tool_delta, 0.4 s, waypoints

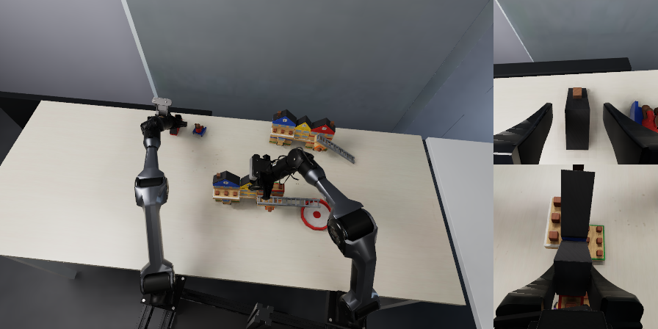R 44 906 468, -64 77 4, 6 0 100, 31. L -296 980 816, 11 68 73, 99 0 -15, 57. Camera 1056, 2 86 51, 100 -3 0

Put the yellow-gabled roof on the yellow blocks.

R499500502500500500489 L500500500500500500499
